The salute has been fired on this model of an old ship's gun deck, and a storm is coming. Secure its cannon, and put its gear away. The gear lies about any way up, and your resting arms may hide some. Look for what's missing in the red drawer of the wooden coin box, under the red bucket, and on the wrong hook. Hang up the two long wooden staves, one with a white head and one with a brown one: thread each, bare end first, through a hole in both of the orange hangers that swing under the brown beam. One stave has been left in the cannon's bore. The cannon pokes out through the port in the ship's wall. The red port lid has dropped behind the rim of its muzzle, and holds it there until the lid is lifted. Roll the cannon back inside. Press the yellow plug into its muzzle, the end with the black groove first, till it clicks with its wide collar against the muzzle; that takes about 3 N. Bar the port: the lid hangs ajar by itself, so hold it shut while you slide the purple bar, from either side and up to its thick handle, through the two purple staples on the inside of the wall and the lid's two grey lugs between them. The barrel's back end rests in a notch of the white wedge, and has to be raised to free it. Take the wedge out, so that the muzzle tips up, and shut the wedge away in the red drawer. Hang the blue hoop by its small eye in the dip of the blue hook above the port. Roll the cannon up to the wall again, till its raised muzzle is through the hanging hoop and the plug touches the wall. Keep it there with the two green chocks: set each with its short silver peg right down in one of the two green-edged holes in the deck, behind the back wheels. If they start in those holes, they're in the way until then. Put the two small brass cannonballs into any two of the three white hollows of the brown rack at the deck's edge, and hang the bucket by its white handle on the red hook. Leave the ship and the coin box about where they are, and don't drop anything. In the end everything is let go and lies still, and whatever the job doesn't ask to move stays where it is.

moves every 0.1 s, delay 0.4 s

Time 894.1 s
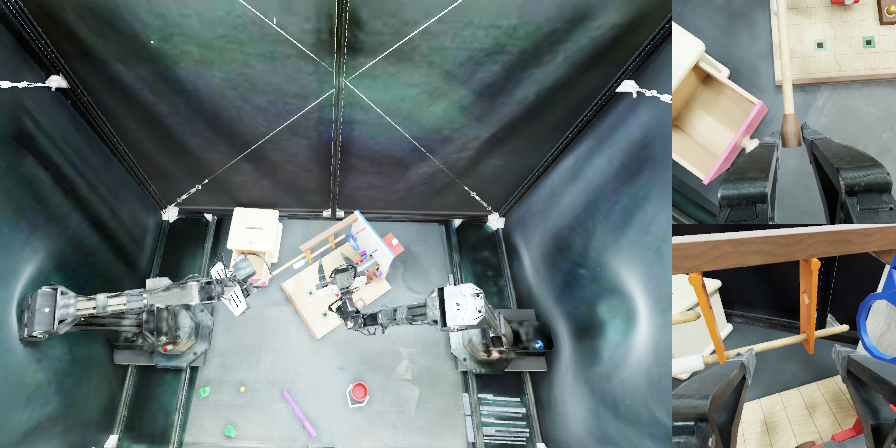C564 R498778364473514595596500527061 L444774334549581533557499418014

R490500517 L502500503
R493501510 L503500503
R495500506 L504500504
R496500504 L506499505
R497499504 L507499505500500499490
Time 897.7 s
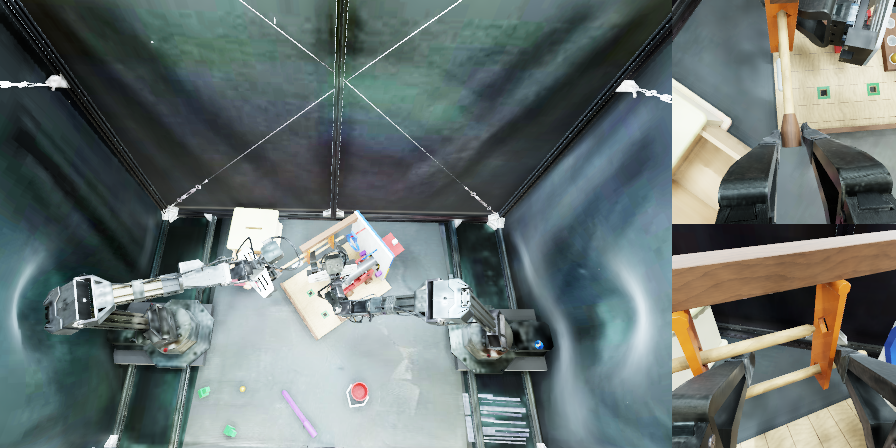C564 R493778372475514596597501525061 L461774346550580533556499417015

hold
L502501500
L504500502
L505500503
L505499504
L506500504
L506499504
L507499505
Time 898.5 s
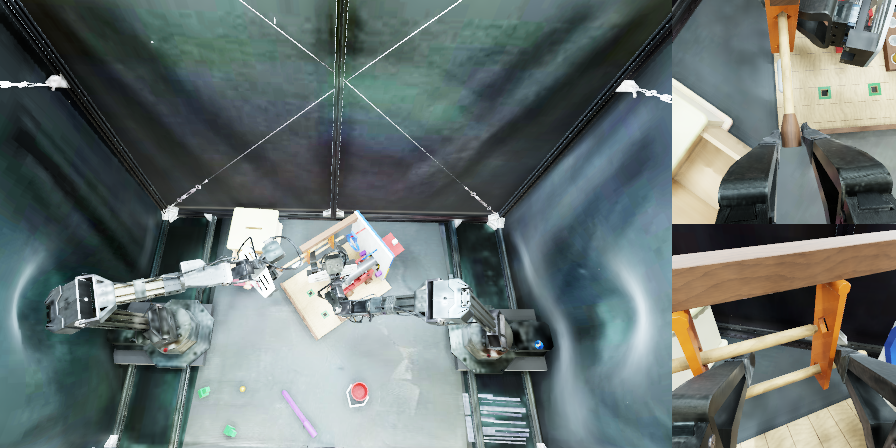C564 R493778372475514596597501525061 L461774346549581533556499417015

L507499506
L507499506
L507499507
L508499506
L505499504
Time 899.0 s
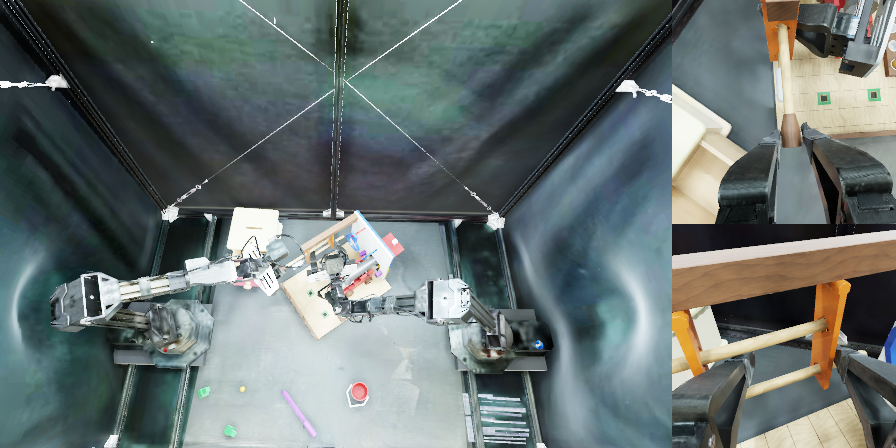C564 R493778372475514596597501525061 L464774347549581533556499417015

L503499502
L501498502
L501498501
L501499502
L501498502
